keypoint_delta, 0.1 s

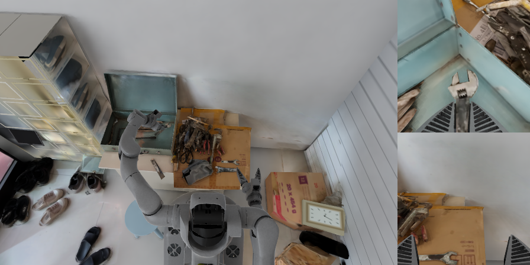R 300 1236 526, 2 34 94, 100 1 -3, 119. L -263 1339 909, 36 86 35, 71 0 -71, 17. Camera 1411, 0 84 54, 100 0 0

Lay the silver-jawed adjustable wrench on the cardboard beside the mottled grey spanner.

L500491500494500505506500493
